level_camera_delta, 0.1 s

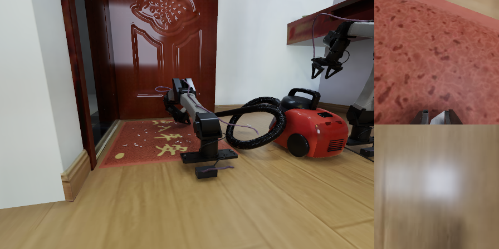R 736 -13 1032, -11 89 45, 97 0 25, 90. L 8 284 1187, 64 64 43, 60 -6 -80, 9. Camera 306, 0 24 97, 100 0 0

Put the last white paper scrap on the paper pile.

R500500500 L494473499503500501497
